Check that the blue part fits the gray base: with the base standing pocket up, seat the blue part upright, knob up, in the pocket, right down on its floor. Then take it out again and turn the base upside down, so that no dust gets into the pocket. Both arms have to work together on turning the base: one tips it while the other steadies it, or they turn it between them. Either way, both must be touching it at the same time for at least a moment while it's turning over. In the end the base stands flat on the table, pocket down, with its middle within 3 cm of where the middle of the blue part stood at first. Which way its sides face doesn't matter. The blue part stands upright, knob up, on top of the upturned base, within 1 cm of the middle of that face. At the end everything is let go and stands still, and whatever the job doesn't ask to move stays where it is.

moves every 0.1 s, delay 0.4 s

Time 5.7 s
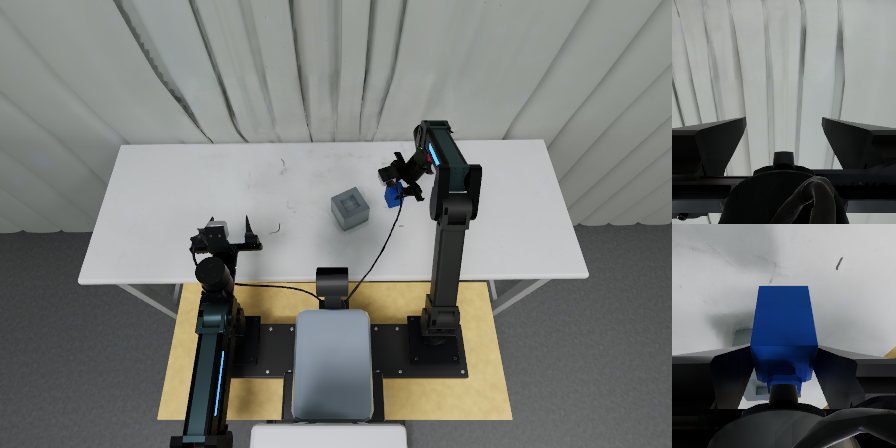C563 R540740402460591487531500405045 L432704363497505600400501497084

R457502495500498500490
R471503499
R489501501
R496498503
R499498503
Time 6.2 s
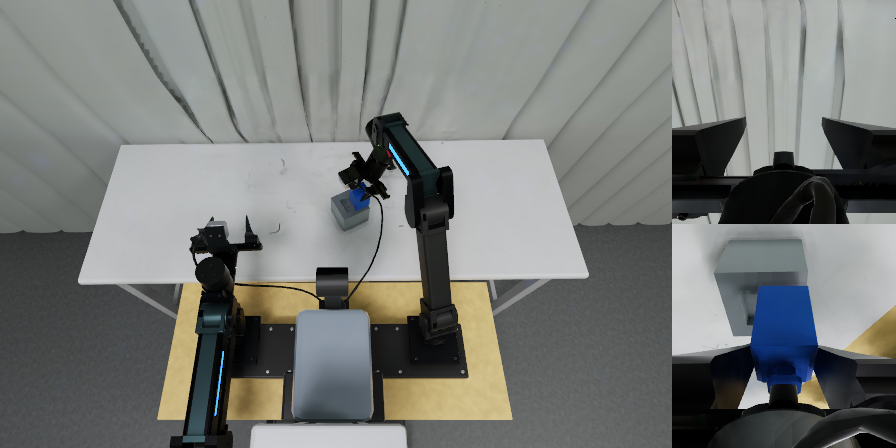C563 R513733396463591480545499411045 L432704363497505600400501497084

R500498502
R500498502
R500498502
R500498501
hold
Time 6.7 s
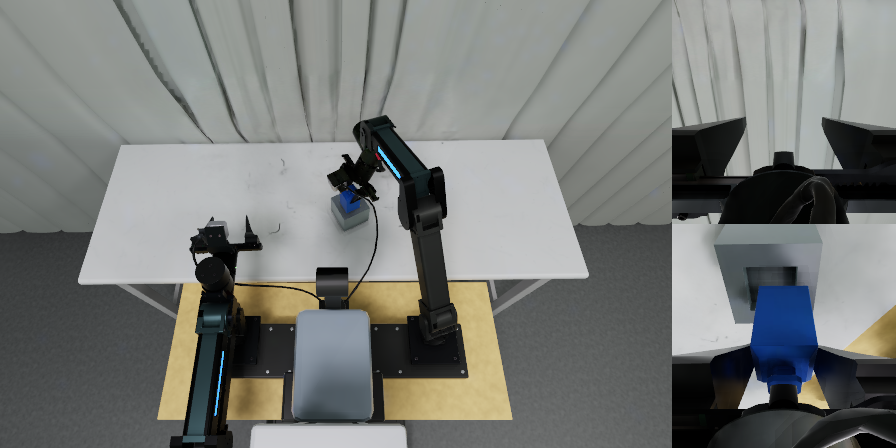C563 R508734395463591480545499411045 L432704363497505600400501497084

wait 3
R501502503498500501490
R502504505496499502490
R503508506495499502490
R503510504495499501490
R502509503497499500490
R502508503
R502507503
R502508502501499500490
R501508499502499499490
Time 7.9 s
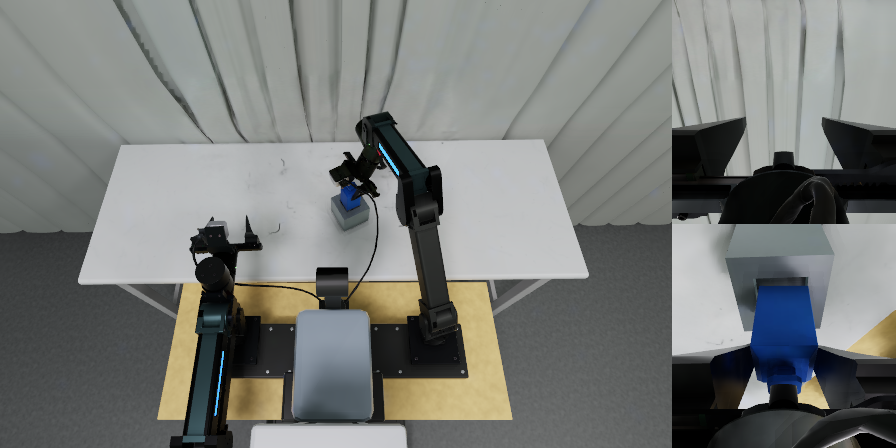C563 R508736399461589477544496410045 L432704363497505600400501497084

R500508499503499499490
R500506499504499498490
R499507499504499498490
R500507499502499498490
R500507500
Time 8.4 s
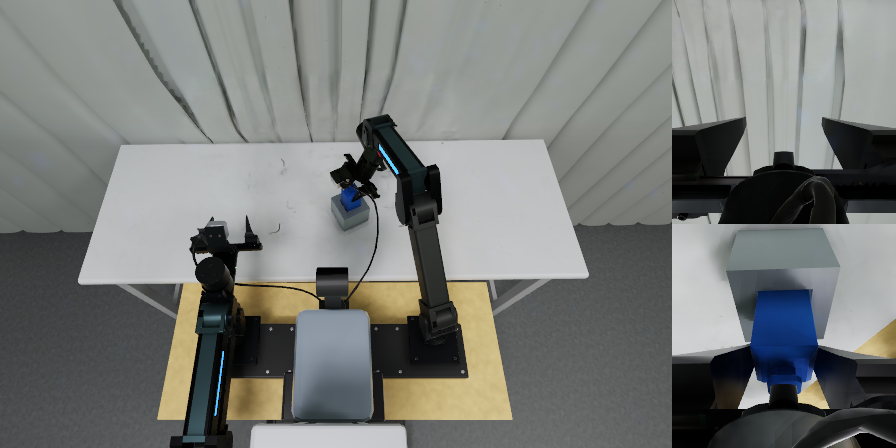C563 R509739399461589477545496411045 L432704363497505600400501497084

R501505500
R501505500
R501504500
R501504500
R501505499
